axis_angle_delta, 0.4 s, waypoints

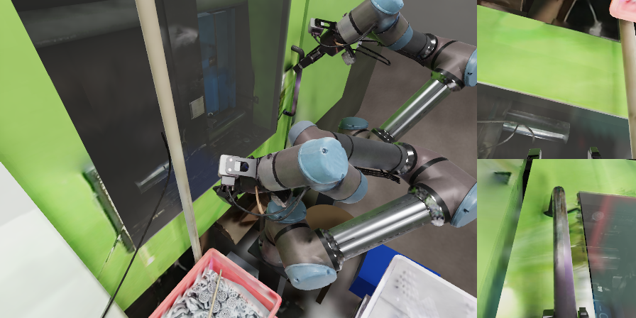R 192 -47 469, 70 7 -71, -11 99 -1, 21. L 132 441 320, 77 4 -64, -18 97 -15, 39. Camera -177 767 780, 47 -60 -64, -79 -62 0

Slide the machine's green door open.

right position: 0.0 11.0 0.1; rotation: -0.01 0.01 1.00 9.0
left position: -4.2 9.6 -9.6; rotation: -0.19 0.68 0.71 27.2; gripper: 3.9
